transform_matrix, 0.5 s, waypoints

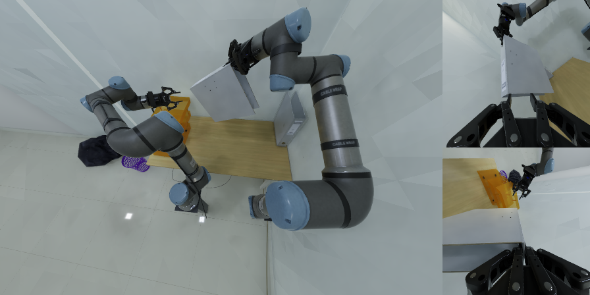R 516 54 665, 53 65 -54, 21 52 83, 4. L 525 357 469, 34 -94 -5, -61 -18 -77, 48. Camera -118 13 963, 51 9 -86, 10 -99 -4
right matrix: -0.823 0.212 0.526 0.516 0.551 0.519 0.653 0.054 -0.135 0.828 -0.545 0.665; gripper: 0.004
left matrix: -0.717 -0.611 0.337 0.525 -0.290 -0.178 -0.940 0.357 0.634 -0.771 -0.049 0.469; gripper: 0.048

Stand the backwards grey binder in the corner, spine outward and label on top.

right matrix: -0.837 0.182 0.517 0.505 0.533 0.491 0.690 0.063 -0.128 0.852 -0.508 0.683; gripper: 0.001
left matrix: -0.977 -0.212 0.022 0.584 0.078 -0.452 -0.889 0.357 0.198 -0.867 0.458 0.490
